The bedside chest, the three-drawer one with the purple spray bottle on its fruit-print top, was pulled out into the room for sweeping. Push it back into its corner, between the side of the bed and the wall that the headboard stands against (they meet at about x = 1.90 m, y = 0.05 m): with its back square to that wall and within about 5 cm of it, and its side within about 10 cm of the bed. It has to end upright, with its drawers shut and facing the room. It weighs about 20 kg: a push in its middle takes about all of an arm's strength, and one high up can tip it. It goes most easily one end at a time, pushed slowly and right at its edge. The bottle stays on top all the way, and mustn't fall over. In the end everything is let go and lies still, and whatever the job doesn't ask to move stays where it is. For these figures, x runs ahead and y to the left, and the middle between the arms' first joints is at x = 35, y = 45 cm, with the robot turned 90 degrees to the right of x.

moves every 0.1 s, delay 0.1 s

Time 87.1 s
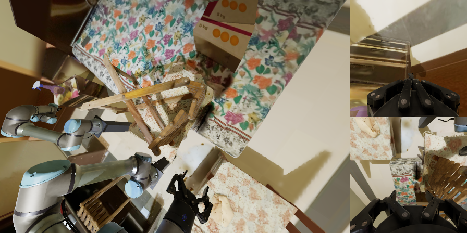C573 R490621203525588540419497558087 L042757316472583548413499451000

L513505493501501500500
L514505496
L516505499501502500500
L515505498
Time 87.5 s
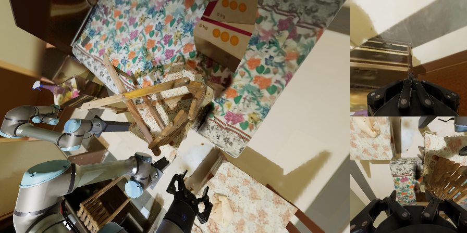C573 R490621203525588540419497558087 L047759313473583549412500452000

L516505499501502500500
L515505499
L516504501501502500500
L516503502501502500500
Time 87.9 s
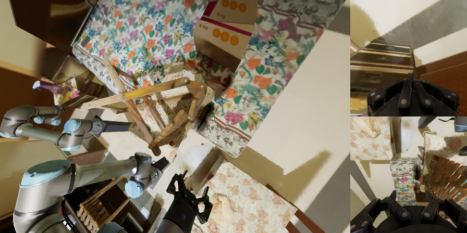C573 R490621203525588540419497558087 L052761312474582550412500453000

L517503504
L517503505501502501500
L516503505
L516503505500502500500
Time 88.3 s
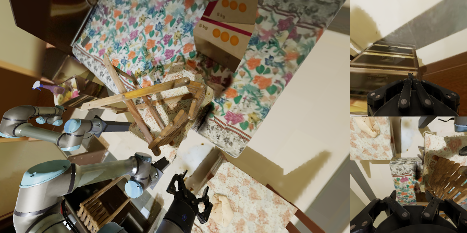C573 R490621203525588540419497558087 L058762313474582552411500455000

L514502504500502500500
L514501504
L515500506501502500500
L516500507501502500500
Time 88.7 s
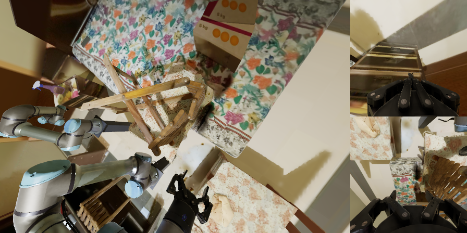C573 R490621203525588540419497558087 L063763314475581553410500457000

L516501507501503500500
L516501506
L517500507501502500500
L516500507
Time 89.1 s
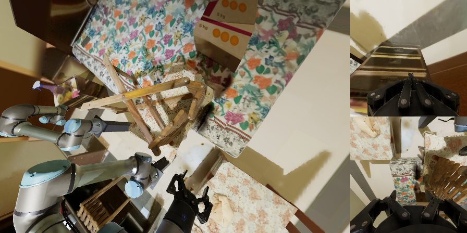C573 R490621203525588540419497558087 L069763316477581554408500460000

L516500507501502500500
L516500506
L517500506501503500500
L516501506
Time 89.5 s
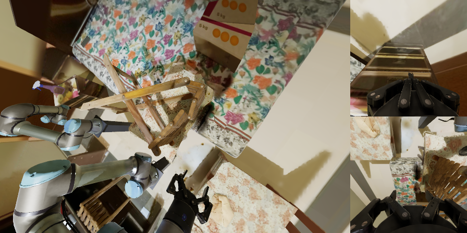C573 R490621203525588540419497558087 L074763318478580555408501462000

L516501507501502501500
L516500507501502501500
L516500506
L516500506501502500500
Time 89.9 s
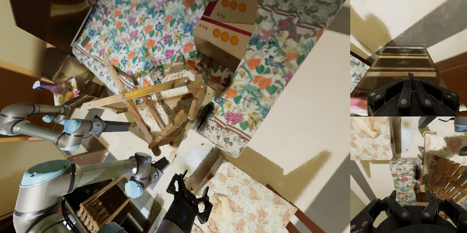C573 R490621203525588540419497558087 L080764320478579557407500464000

L517500507
L517500507501502500500
L516500507
L516501506501502500500
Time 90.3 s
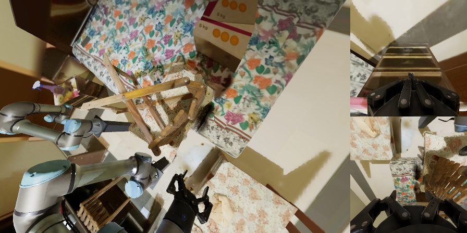C573 R490621203525588540419497558087 L086764322479579558406501466000

L516500506500502500500
L516500506500502500500
L516500507501502500500
L516501506501502500500
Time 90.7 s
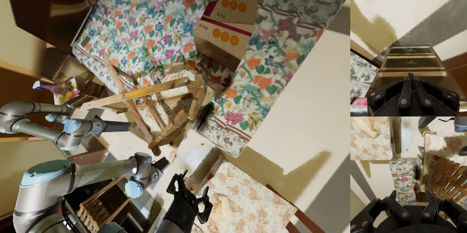C573 R490621203525588540419497558087 L091764324481579559405501468000

L517501506501502500500
L518502506500502500500
L517501506501502500500
L516501506501502500500
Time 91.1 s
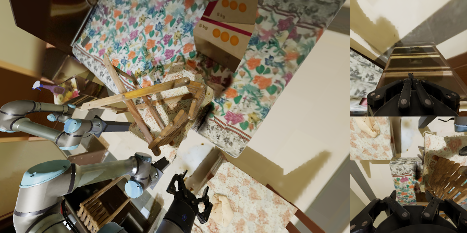C573 R490621203525588540419497558087 L097764326482578560405501470000

L516501506
L517501507500502500500
L517501506500502500500
L516500506501503500500
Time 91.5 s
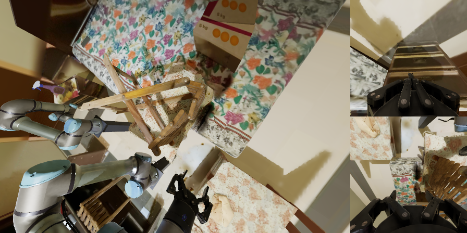C573 R490621203525588540419497558087 L103764328483577561404501472000

L516500506
L516500507
L517501507500502500500
L516501506
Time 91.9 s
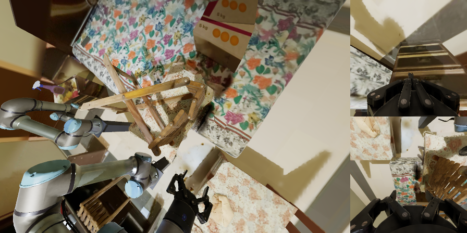C573 R490621203525588540419497558087 L108764330484577562403501475000

L515500506501502500500
L515498508501502500500
L515497508
L516498509500502500500
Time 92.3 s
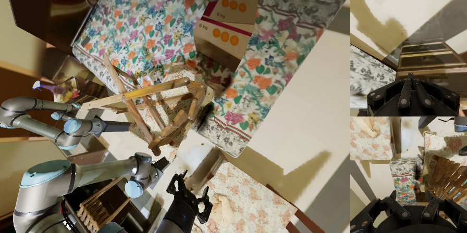C573 R490621203525588540419497558087 L113763333486576563403501477000

L514497508
L513497508501502500500
L512497507
L510496507
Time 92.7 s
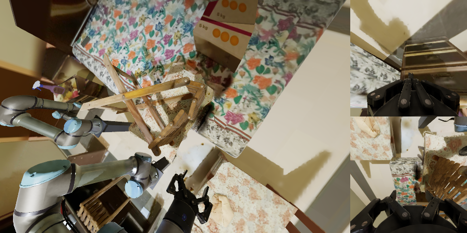C573 R490621203525588540419497558087 L118762335487576564402501479000

L508496507500501500500
L506496506
L506496506
L506496505501501500500
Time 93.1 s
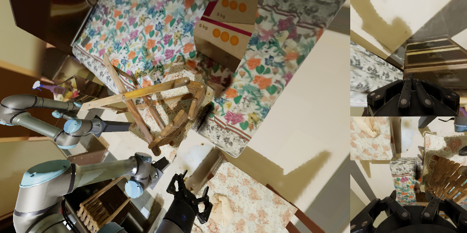C573 R490621203525588540419497558087 L121761338488575565402501480000

L505496505
L505497505
L505498504
L504498504
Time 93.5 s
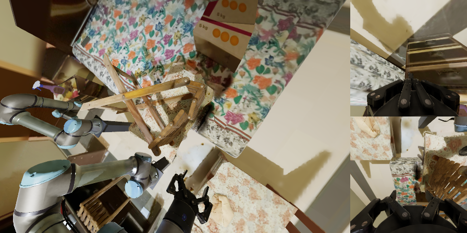C573 R490621203525588540419497558087 L123759339488575565402501481000

L503498503
L503498503
L503498503
L503499503500501500500
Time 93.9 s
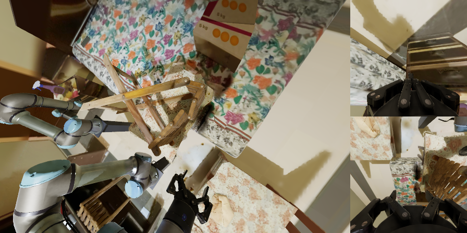C573 R490621203525588540419497558087 L123759341488575565402501481000

L503499502
L503499502
L503498502
L502498503
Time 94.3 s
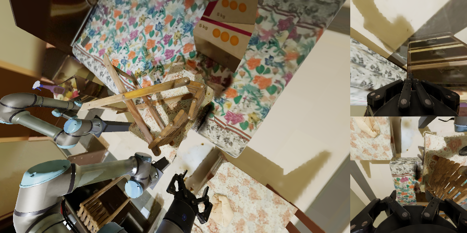C573 R490621203525588540419497558087 L124758341489575566402501482000

L502499502
L502499502
L503499502
L503499502
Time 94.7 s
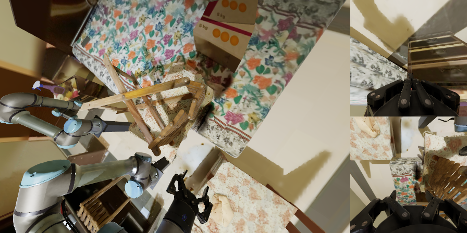C573 R490621203525588540419497558087 L125758342489575566402501482000

L503499502
L502499502
L502499502
hold
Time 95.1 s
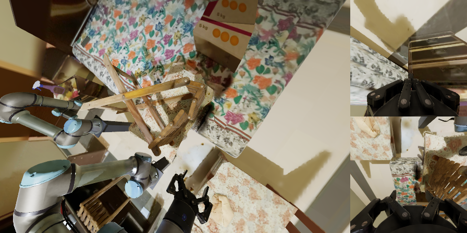C573 R490621203525588540419497558087 L125757343489575566402501482000

hold
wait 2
L500500506
L500500512
L499500517
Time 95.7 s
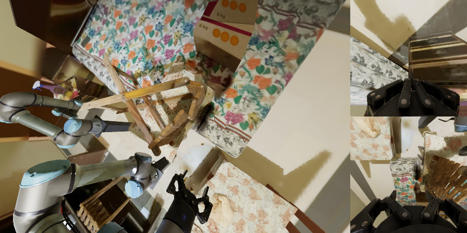C573 R490621203525588540419497558087 L126757344489575566402501482000

L500501511
L499501508
L498502506
L497502509
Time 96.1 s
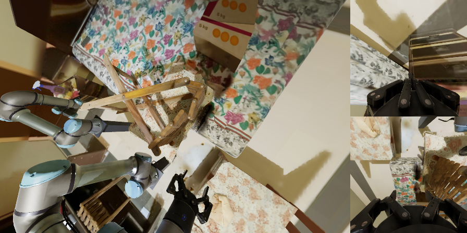C573 R490621203525588540419497558087 L125757348488574566402501482000

L497502509
L499501511
L499499513
L500497514
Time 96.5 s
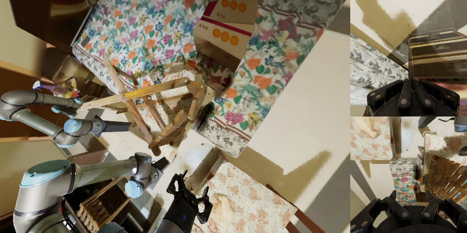C573 R490621203525588540419497558087 L124757351489575565402501482000

L500500500500500500500
L500500500
L500500488
L501501493
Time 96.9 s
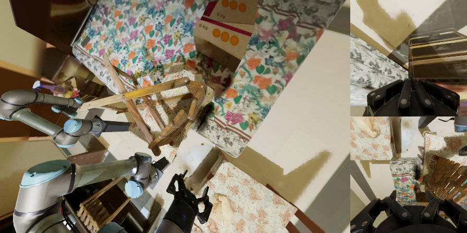C573 R490621203525588540419497558087 L125757351489575565402501481000

L500501496
hold
L500500505501501501500
L500498511
L500498513
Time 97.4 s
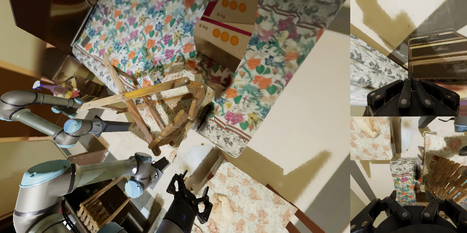C573 R490621203525588540419497558087 L124756351488575565402500482000

L501499513501499500500
L499495515502498501500
L500500500500500500500
L500500500
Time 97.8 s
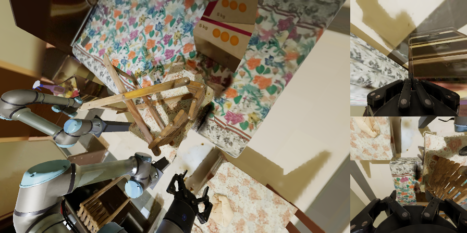C573 R490621203525588540419497558087 L125757353488575565402501481000

L500502490
L499500493
L500501496
hold
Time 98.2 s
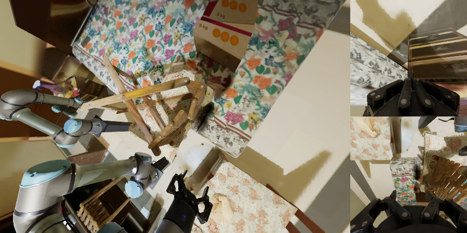C573 R490621203525588540419497558087 L125757351488575565402500481000

L501500505
L501499511501500501500
L501499513
L500498513501498501500
L499497515501497500500
